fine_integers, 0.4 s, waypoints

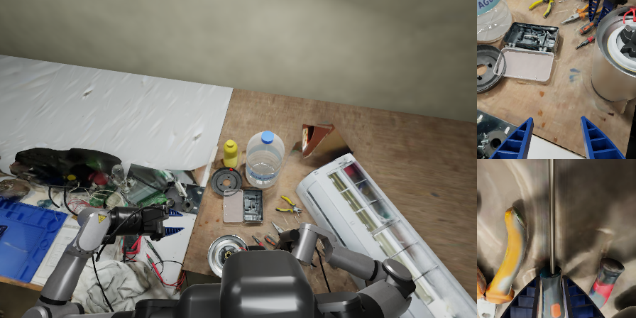R 260 -146 14, 13 16 -98, -78 62 0, 20. L 310 226 234, 13 -75 -64, -99 -17 0, 42. Camera 50 13 1150, 49 -1 -87, -3 -100 -1
25991,-14573,1399,-12774,26553,1321,1983,31005,22576,23437,18680,-15695,8713,4236

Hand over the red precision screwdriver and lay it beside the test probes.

26303,-14331,4273,-12914,26603,1342,0,31020,22583,23437,18688,-15675,8718,4216
